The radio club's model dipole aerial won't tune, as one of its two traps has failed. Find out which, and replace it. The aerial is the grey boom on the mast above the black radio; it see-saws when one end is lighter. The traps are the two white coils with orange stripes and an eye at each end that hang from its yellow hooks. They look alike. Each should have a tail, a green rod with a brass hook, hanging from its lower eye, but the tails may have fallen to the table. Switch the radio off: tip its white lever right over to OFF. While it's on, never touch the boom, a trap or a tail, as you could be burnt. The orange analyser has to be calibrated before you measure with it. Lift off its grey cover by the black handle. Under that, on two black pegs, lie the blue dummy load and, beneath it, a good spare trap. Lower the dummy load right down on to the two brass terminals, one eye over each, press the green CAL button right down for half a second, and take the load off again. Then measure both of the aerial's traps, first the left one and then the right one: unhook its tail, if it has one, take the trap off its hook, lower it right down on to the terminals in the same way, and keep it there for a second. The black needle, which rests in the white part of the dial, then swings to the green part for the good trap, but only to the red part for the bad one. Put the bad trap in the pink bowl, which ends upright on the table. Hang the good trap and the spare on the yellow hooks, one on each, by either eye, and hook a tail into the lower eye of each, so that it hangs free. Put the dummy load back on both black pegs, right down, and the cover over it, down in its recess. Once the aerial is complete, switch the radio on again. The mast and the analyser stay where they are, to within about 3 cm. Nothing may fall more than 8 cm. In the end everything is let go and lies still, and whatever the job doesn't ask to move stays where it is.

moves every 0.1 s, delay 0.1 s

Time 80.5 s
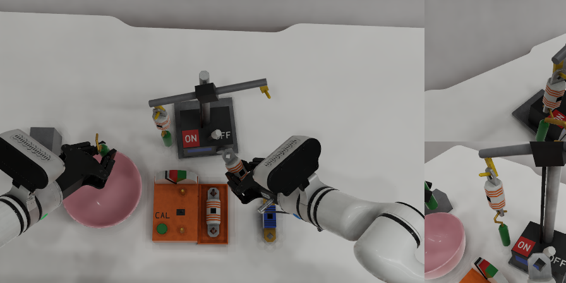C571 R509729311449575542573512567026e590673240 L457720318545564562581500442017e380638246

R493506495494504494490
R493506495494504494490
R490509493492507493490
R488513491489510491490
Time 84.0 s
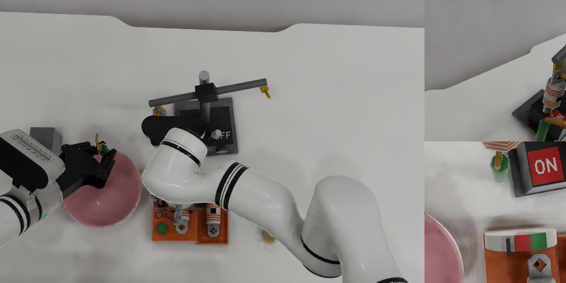C571 R486751300496600501600504500026e534656274 L457720318545564562581500442017e380638246

R499508498
R499506498
R499505499
R499506499
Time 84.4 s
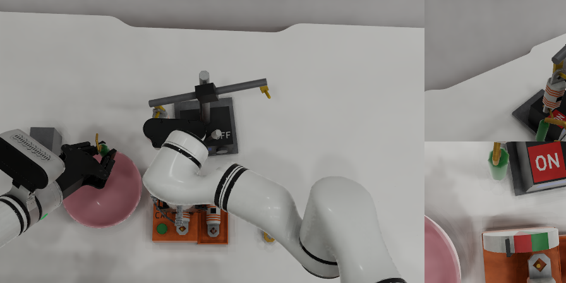C571 R486754299496600500600504500026e533656274 L457720318545564562581500442017e380638246

R500507500
R499507500
R499505500
R500502500
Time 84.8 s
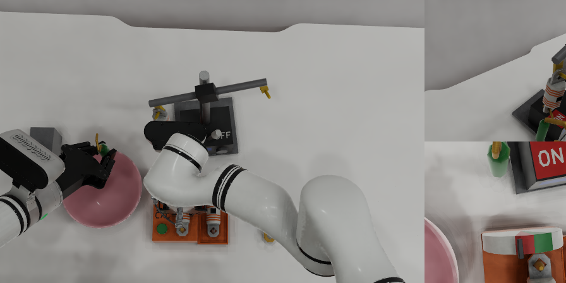C571 R486756299496600500600504500026e532655274 L457720318545564562581500442017e380638246

hold
hold
hold
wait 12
R500494500 L489499500500498500490
